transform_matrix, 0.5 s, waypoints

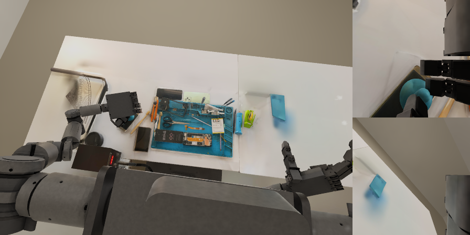R 250 -449 307, 93 1 -37, -2 100 -2, 162, tips -100 4 163, -213 -171 120, -192 -197 119, -51 -80 42, -35 -102 40. L 380 361 48, 17 21 -96, 87 -49 5, 20, tips -109 62 137, -104 83 135, -78 96 136, -47 84 40, -29 104 40. Camera 87 50 1035, 29 4 -96, 14 -99 0
right matrix: -0.371 -0.015 0.928 0.250 -0.020 1.000 0.008 -0.449 -0.928 -0.016 -0.371 0.307; gripper: 0.162; thumb: -0.100 0.004 0.163; index: -0.213 -0.171 0.120; middle: -0.192 -0.197 0.119; ring: -0.051 -0.080 0.042; little: -0.035 -0.102 0.040
left matrix: 0.464 0.868 0.174 0.380 0.843 -0.494 0.214 0.361 0.272 0.047 -0.961 0.048; gripper: 0.020; thumb: -0.109 0.062 0.137; index: -0.104 0.083 0.135; middle: -0.078 0.096 0.136; ring: -0.047 0.084 0.040; little: -0.029 0.104 0.040

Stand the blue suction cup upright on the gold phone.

left matrix: 0.463 0.869 0.176 0.376 0.844 -0.493 0.212 0.364 0.271 0.050 -0.961 0.036; gripper: 0.018; ring: -0.047 0.084 0.039
